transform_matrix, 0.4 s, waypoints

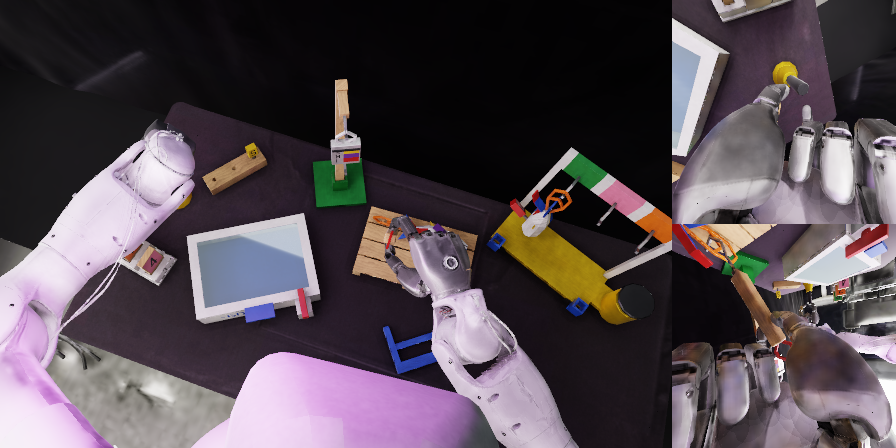R 470 12 186, 40 62 -67, -87 4 -49, 16, tips -47 -81 193, -46 -107 194, -27 -77 97, -7 -80 91, 11 -88 81. L 500 471 127, -16 47 -87, 94 33 0, 35, tips -50 72 194, -49 116 195, -27 77 97, -6 80 92, 12 87 83. Camera 179 28 1032, 32 10 -94, 28 -96 0
right matrix: 0.278 -0.873 0.400 0.470 -0.780 0.038 0.624 0.012 -0.561 -0.486 -0.671 0.186; gripper: 0.016; thumb: -0.047 -0.081 0.193; index: -0.046 -0.107 0.194; middle: -0.027 -0.077 0.097; ring: -0.007 -0.080 0.091; little: 0.011 -0.088 0.081
left matrix: -0.288 0.944 -0.160 0.500 0.819 0.330 0.470 0.471 0.496 0.004 -0.868 0.127; gripper: 0.035; thumb: -0.050 0.072 0.194; index: -0.049 0.116 0.195; middle: -0.027 0.077 0.097; ring: -0.006 0.080 0.092; little: 0.012 0.087 0.083

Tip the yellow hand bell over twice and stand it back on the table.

right matrix: 0.279 -0.874 0.398 0.475 -0.780 0.036 0.624 0.012 -0.560 -0.485 -0.672 0.191; gripper: 0.000; thumb: -0.048 -0.080 0.194; index: -0.045 -0.107 0.194
left matrix: -0.289 0.944 -0.160 0.500 0.819 0.330 0.469 0.471 0.496 0.004 -0.868 0.126; gripper: 0.037; thumb: -0.050 0.073 0.194; index: -0.048 0.115 0.194
